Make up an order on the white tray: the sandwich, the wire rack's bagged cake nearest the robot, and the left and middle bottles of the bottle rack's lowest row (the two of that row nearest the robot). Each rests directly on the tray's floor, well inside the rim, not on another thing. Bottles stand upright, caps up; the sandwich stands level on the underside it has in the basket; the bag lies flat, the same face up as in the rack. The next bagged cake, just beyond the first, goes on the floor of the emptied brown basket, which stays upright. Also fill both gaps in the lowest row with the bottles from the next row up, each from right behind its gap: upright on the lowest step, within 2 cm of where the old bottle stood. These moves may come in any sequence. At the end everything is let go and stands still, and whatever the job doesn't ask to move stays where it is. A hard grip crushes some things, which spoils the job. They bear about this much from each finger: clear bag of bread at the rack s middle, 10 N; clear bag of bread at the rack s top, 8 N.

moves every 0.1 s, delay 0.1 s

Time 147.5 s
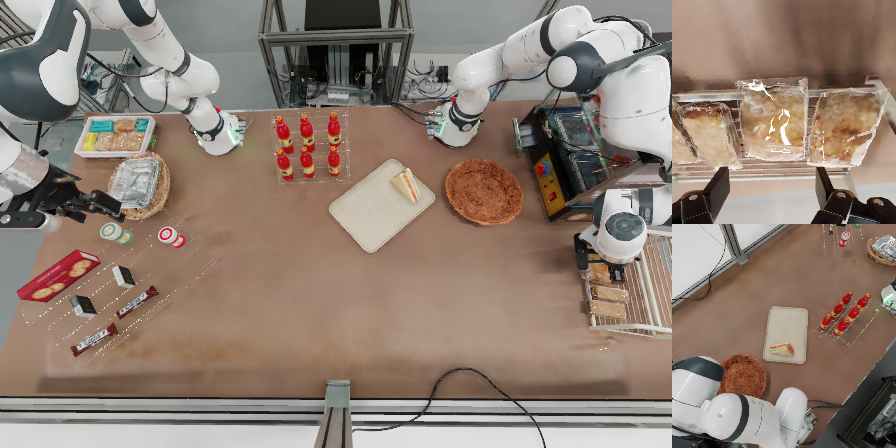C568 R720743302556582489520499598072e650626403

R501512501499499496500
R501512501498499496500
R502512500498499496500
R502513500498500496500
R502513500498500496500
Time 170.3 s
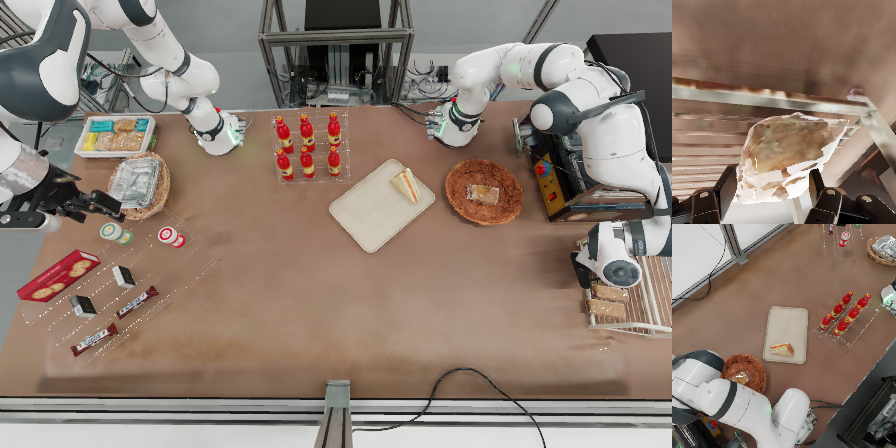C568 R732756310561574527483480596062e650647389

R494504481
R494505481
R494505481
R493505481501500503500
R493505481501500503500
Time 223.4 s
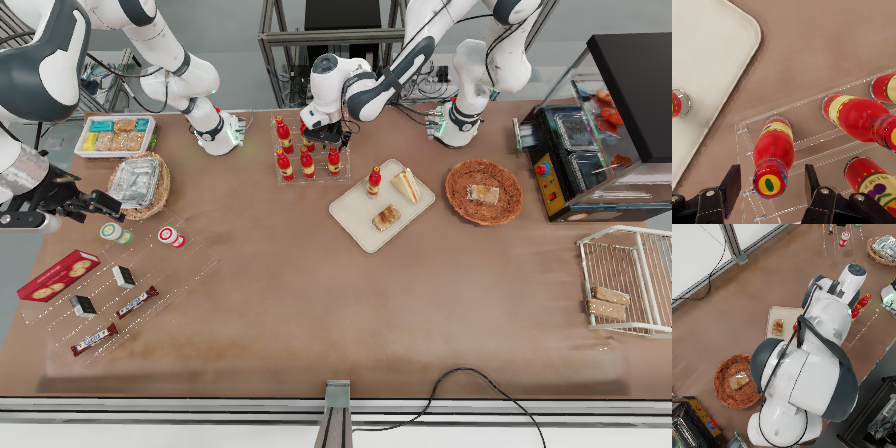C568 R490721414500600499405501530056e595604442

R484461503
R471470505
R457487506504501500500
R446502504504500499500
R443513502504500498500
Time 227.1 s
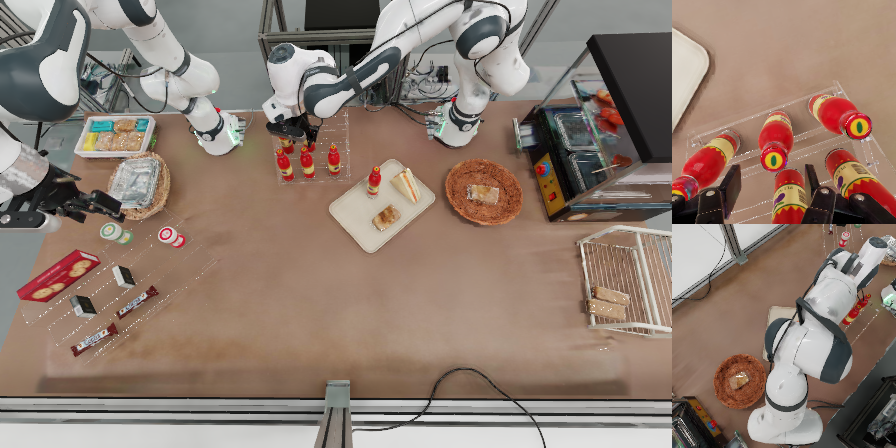C568 R464714413500600500405500531056e579616432

R500527500
R497528500
R494527499
R493524499
R492521499
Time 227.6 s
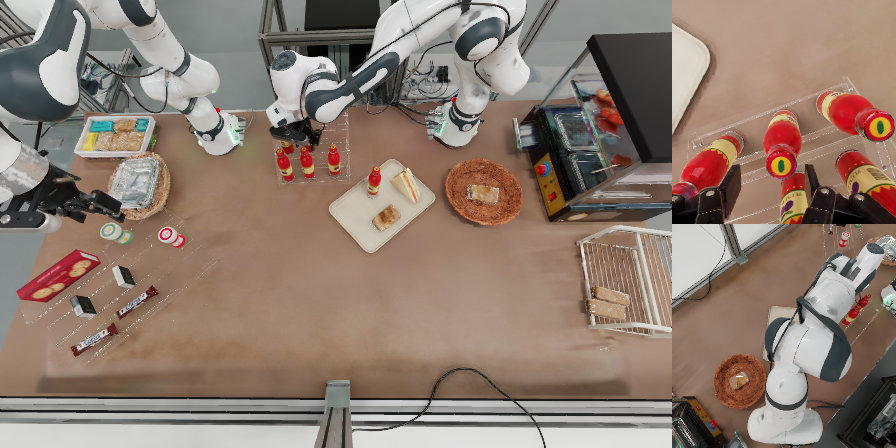C568 R466720414502600500405502532056e578617432

R492516499
R492512499
R492510499
R493509499
R494508499
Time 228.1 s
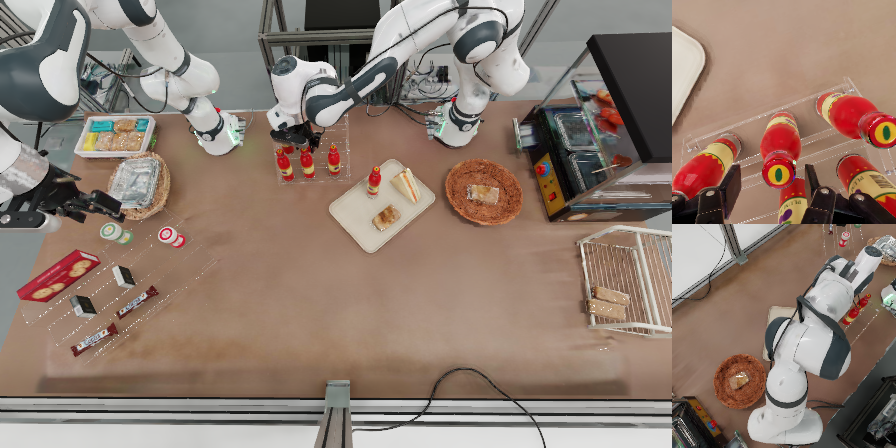C568 R465722413501600500405501532056e577618431

R496506500
R498503500500499500460
R499500500500500500460
R500498500500500500460
R499497499500500500460
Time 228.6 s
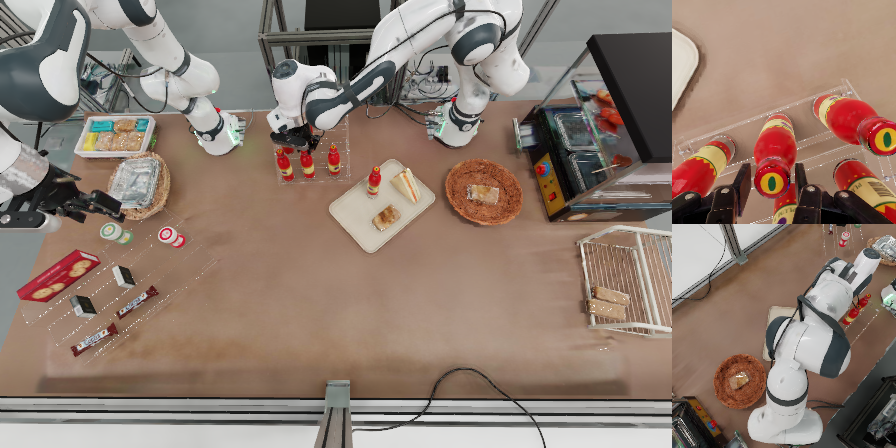C568 R464725414500600501405500531030e576619430

R500498499500500500470
R500497499500500500471
R500490499500500500470
R500483499
R500470499
R501459500
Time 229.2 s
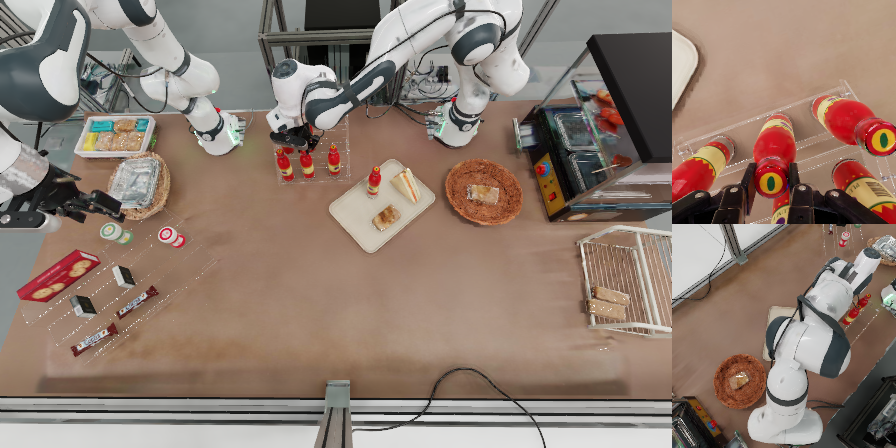C568 R463723413499600500405499530029e577618431

R504458502
R505460504
R506472505
R506482505
R506490507503500498490
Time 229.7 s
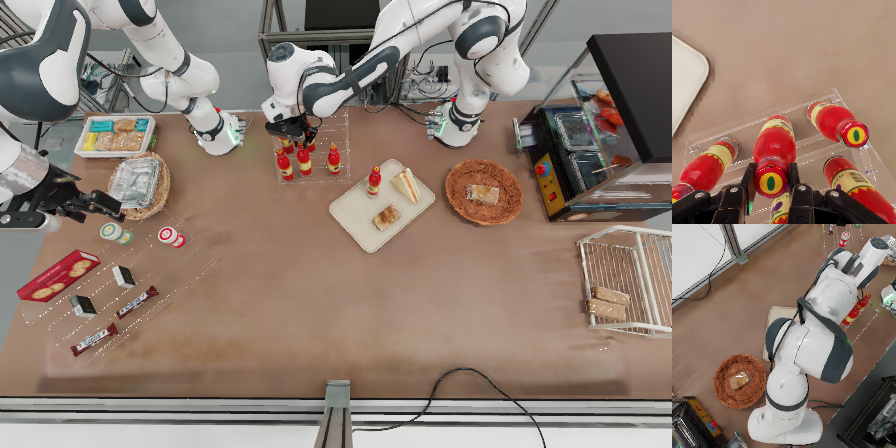C568 R463713412499600497405500530029e578616433

R505493507504500498490
R505494507504500498490
R504493507504500499490
R503493506503501499490
R502494504
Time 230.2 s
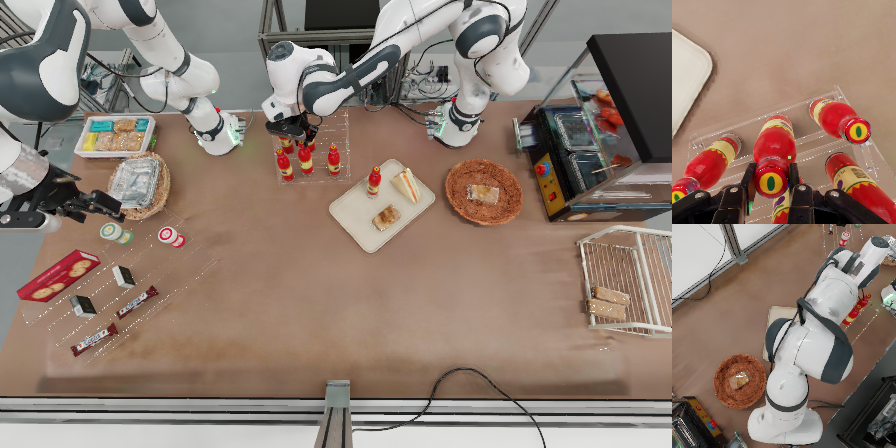C568 R464712413500600499404501529029e579616433

R502496502
R502498500
hold
hold
hold
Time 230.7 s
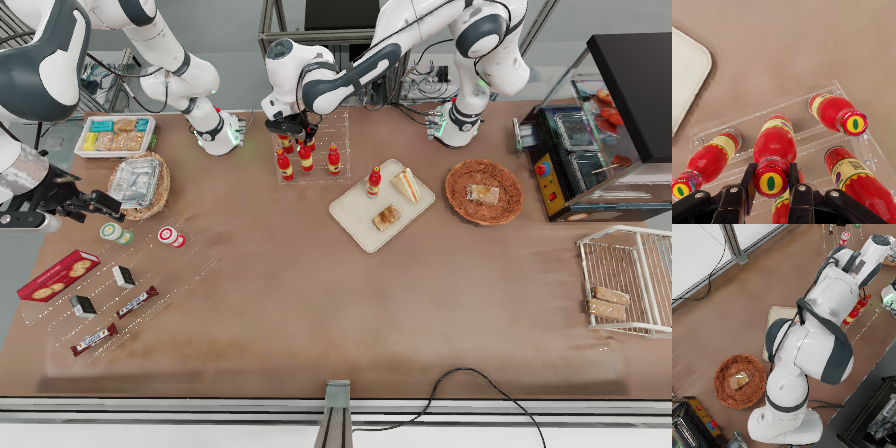C568 R464711413501600500405501531029e579616433

R502500491
R503500483
R511499465
R518498450
R536499441
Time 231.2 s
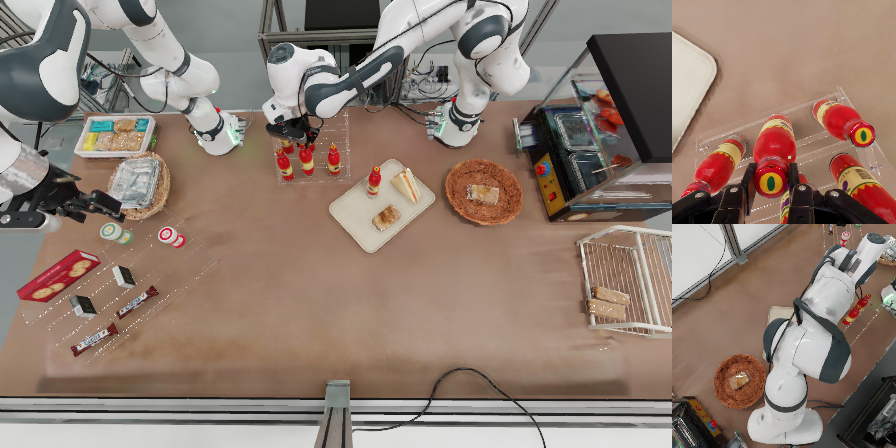C568 R466711406501600500405501531029e581615431

R551499438
R566501443
R575502448
R574502454
R572502457
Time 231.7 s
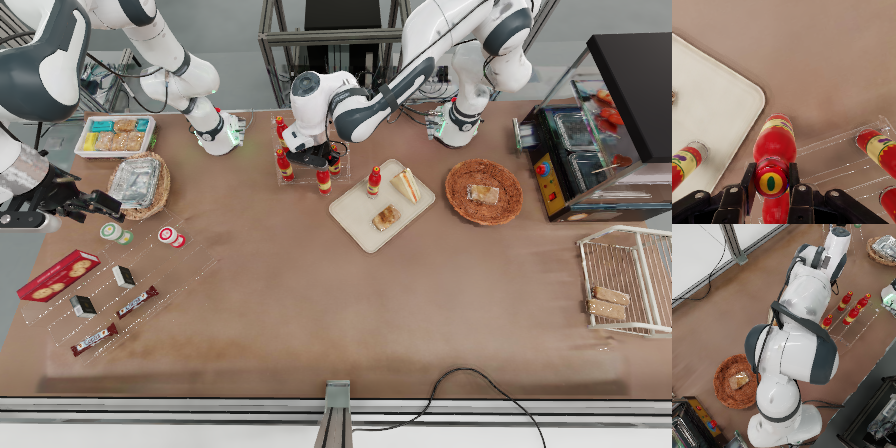C568 R487710383502600503405501531029e590611429

R562506464497499501490
R552511470
R534522481
R519532489
R507533497
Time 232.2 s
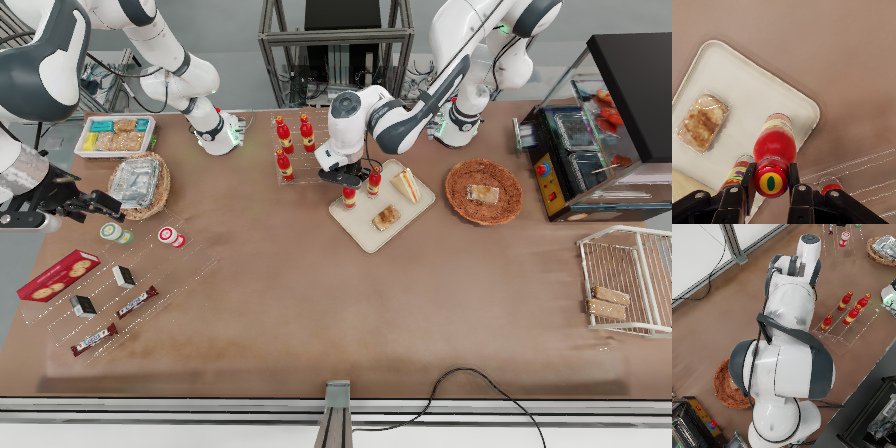C568 R506714371503600502405502530029e599606431

R501531499
R497526498
R496523496
R495517494
R496512493
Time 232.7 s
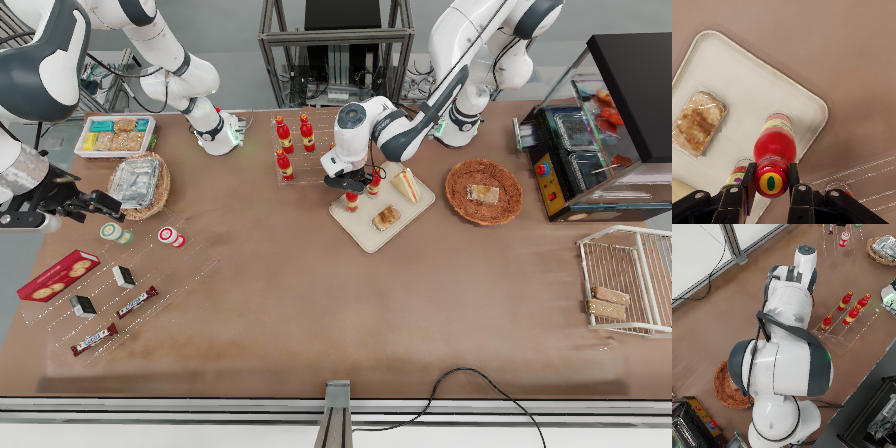C568 R508722372502600503405501530029e599606430

R496509493
R496507493497500501490
R496507493497501501490
R496507493497501501490
R497507494497501500527
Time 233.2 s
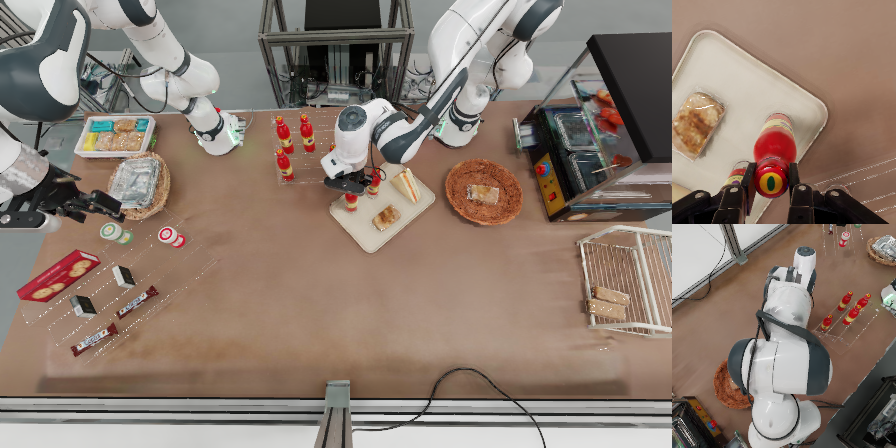C568 R507723372501600503405500530029e598607429

R498505496498501500527
R498503498499500500527
R499501500499500500521
R500500500500499499507
hold
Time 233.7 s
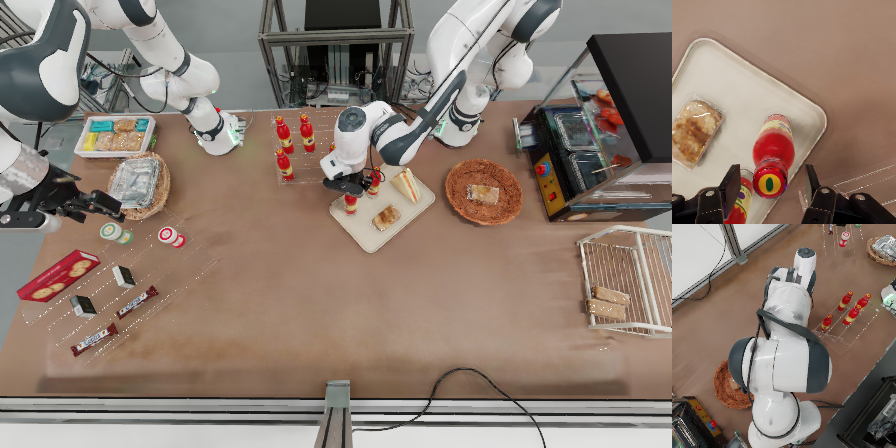C568 R506724371500600501405500532056e598607429

hold
hold
hold
hold
R501492501
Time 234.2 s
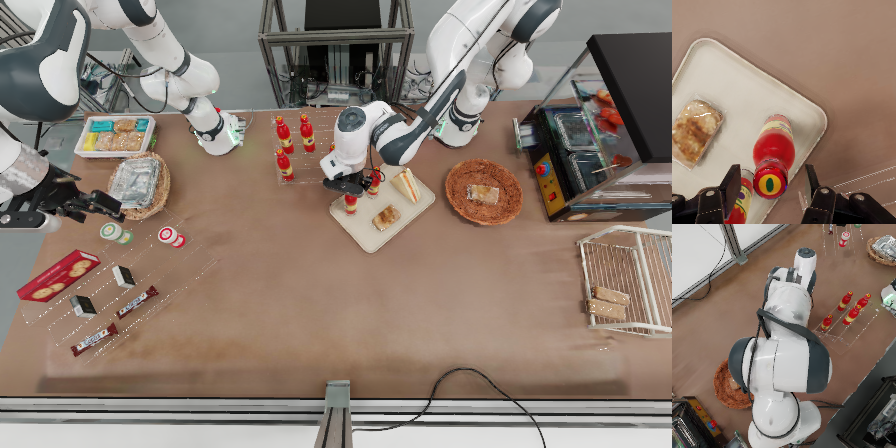C568 R506724371500600501405500531056e598607429

R501483501
R499465503
R496449505
R485445521
R474448536
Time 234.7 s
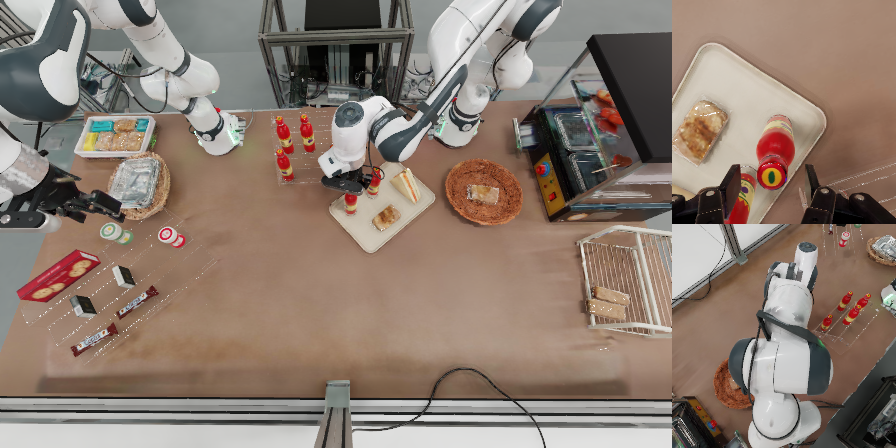C568 R505715370502600500405502531056e598606431

R460457555501500502500
R452466566
R447471571503500502500
R447473570503500501500
R447473566
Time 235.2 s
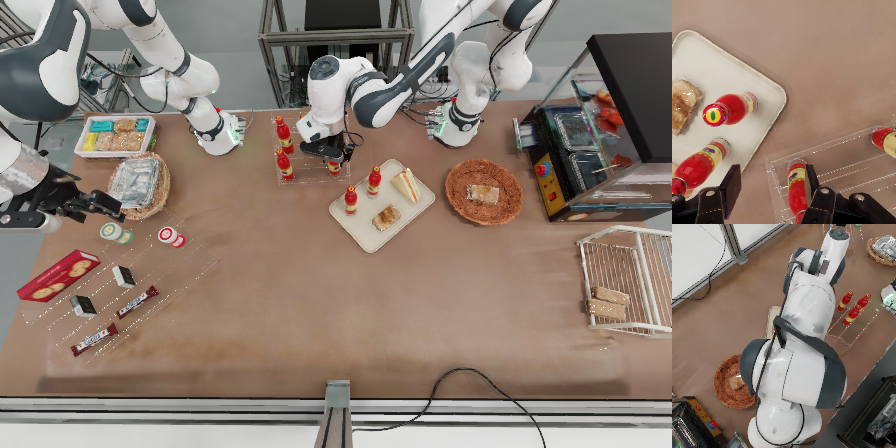C568 R488702392501600498405501531056e595605437

R445475563
R449480557
R453485554
R462491553
R470494553
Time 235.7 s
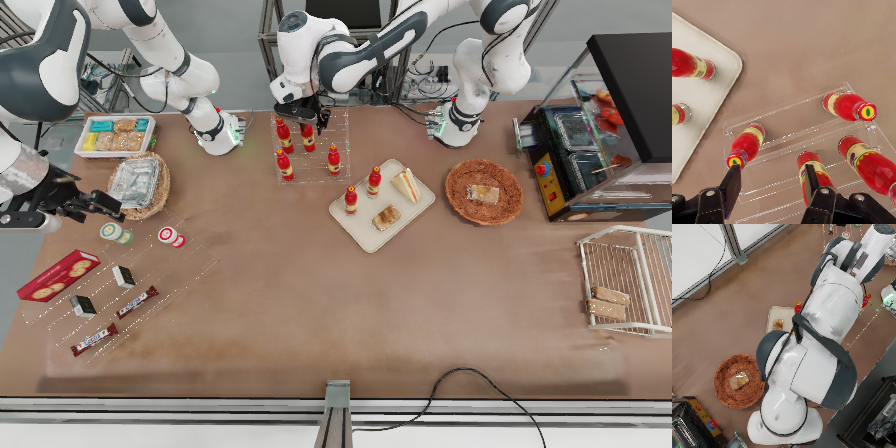C568 R472694416500600498405501530056e589607440

R479497550
R486499547
R492499537
R496499529
R498499516
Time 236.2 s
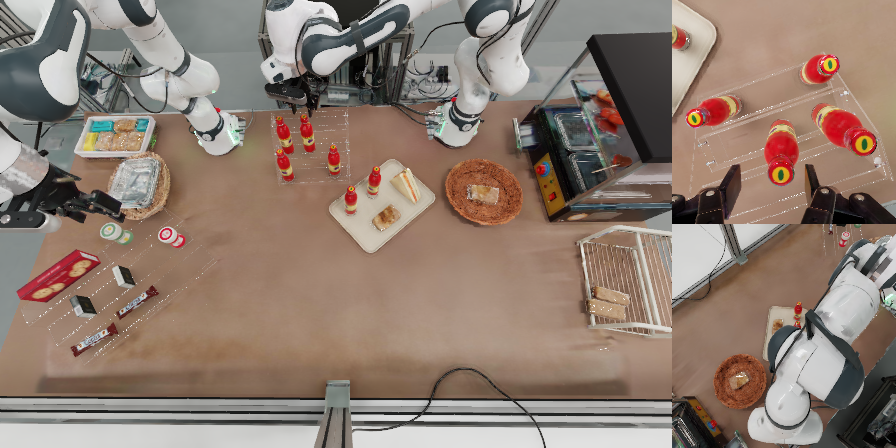C568 R466695433500600500405500530056e584609441

R500499508
R501499503
R501499502
R501499502
R501499502
R501499502
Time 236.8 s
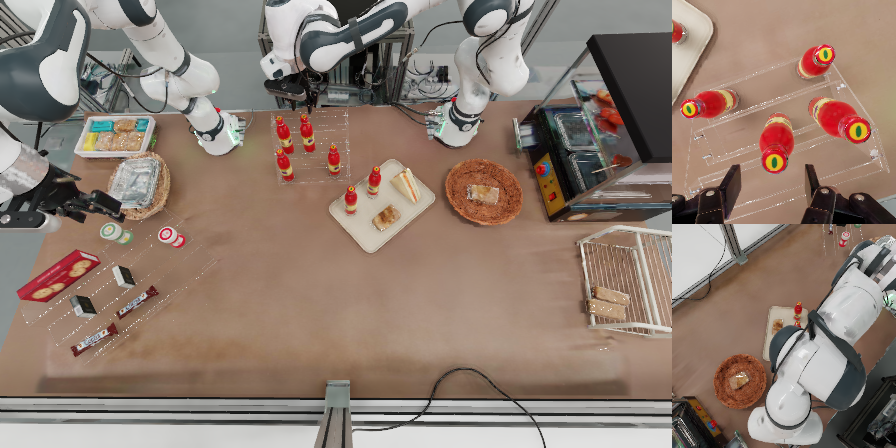C568 R466695434500600500405501530056e584609442

hold
hold
hold
hold
R499506500
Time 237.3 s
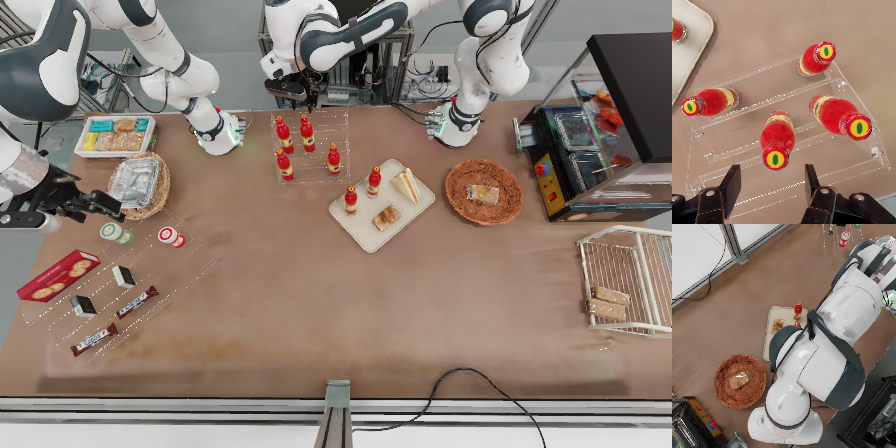C568 R466694435501600500405501530056e584609442

R499513501
R499520501
R499526501
R499526501
R498524501
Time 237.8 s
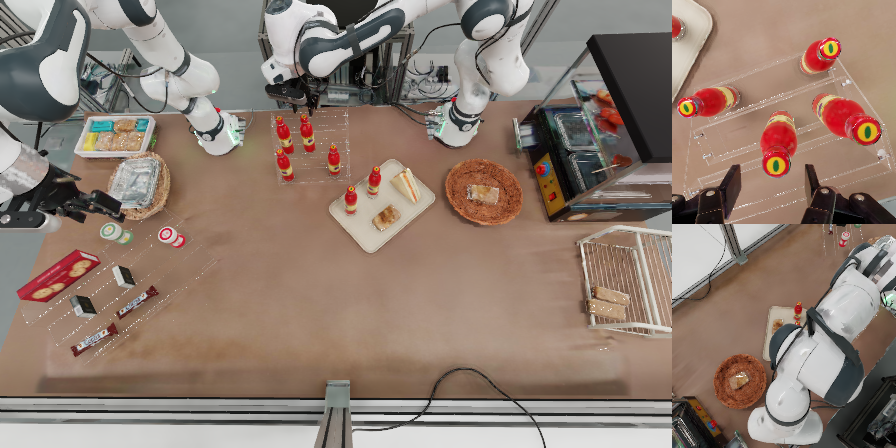C568 R466700435502600502405502531056e583610440

R499520501
R499516500498499503500
R500511500498499503500
R501507499498499502500
R501505499498499502500
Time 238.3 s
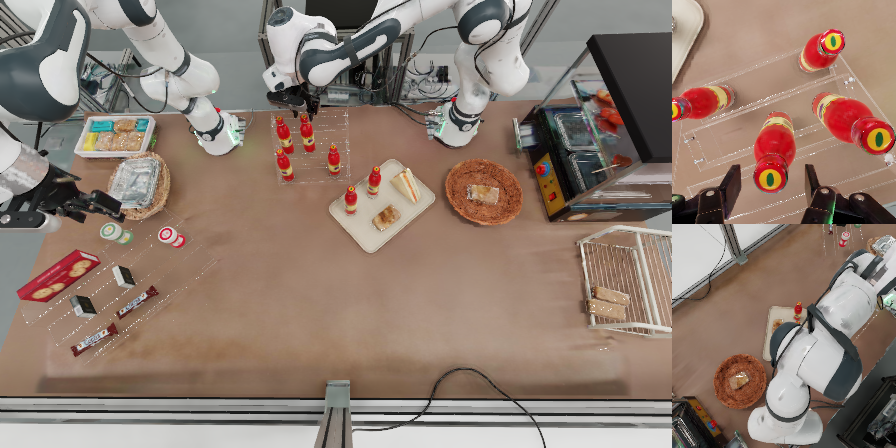C568 R466705435502600502405502531056e582611439

R501503498498499502500
R501503498498499502500
R501503499498499502500
R501503499498499502460
R502501499498500501460
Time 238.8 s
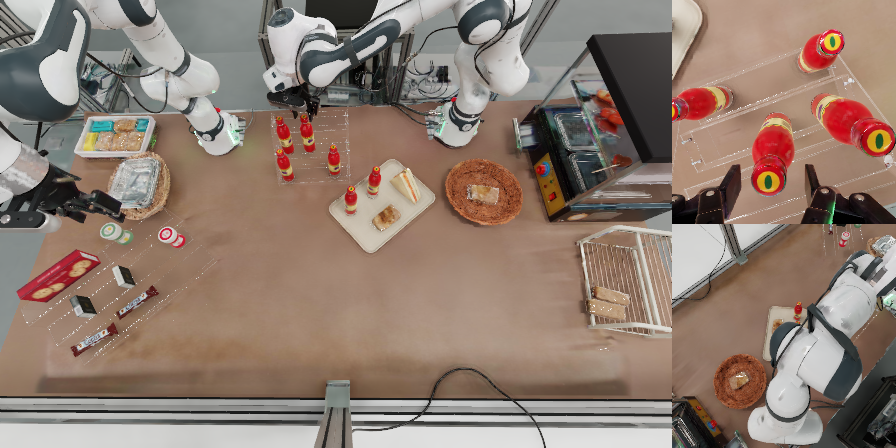C568 R465706435501600502405500531056e582611439

R503499498498500501460
R503496499499500500460
R503496500499500500470
R501496500499500500470
R500489501500500500470
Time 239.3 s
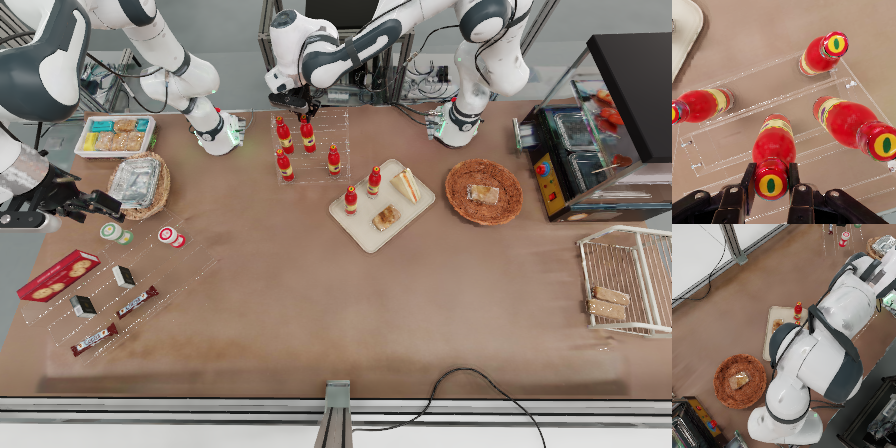C568 R466706435501600500405501531030e583610440

R499482501
R499471501
R500463501
R500463502
R500466504503500499490
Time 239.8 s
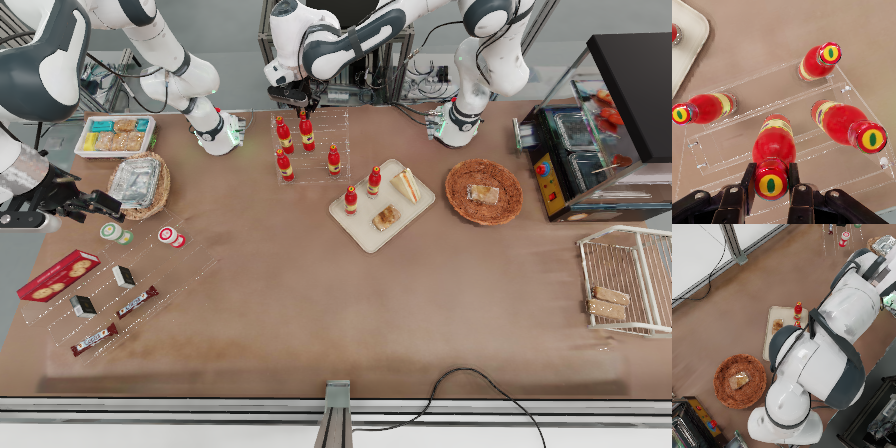C568 R466698433499600497405500530030e585609442

R499478506504500499490
R499488508505501498490
R499495508506501498490
R498497509506501498490
R498497508506501498490
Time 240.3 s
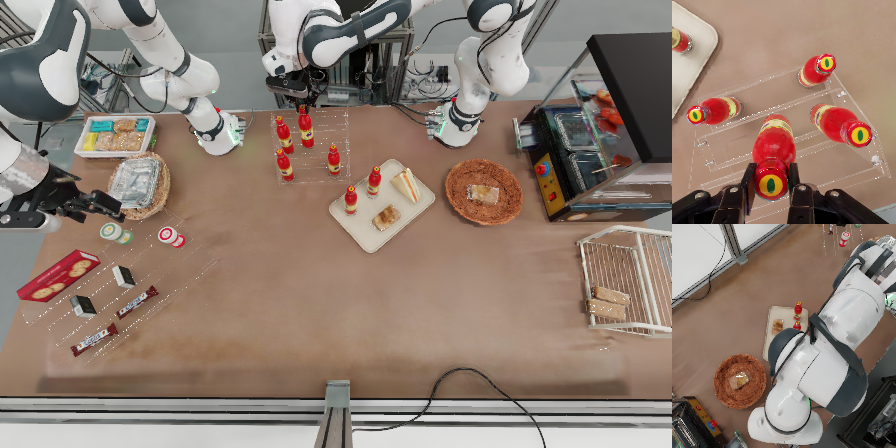C568 R467693433498600495405500530030e586607443

R498497508506501498490
R497497506505501498490
R495499504504501499490
R494501502503501500490
R495503501
